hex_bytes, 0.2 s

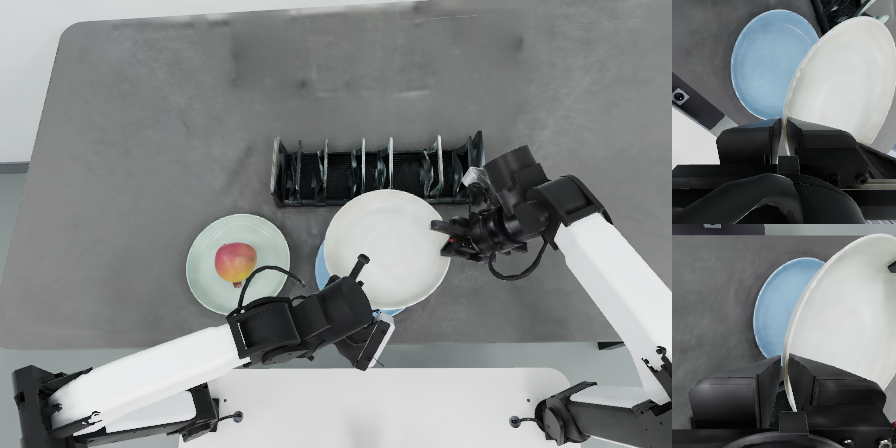R 117 753 240, -51 86 2, -86 -51 8, 6. L -32 755 173, 31 85 42, 51 -52 69, 5. Camera 916, -7 93 36, 100 7 0

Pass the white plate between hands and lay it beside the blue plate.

8007FC7FE7F6805808FFF800800800800800800FFF
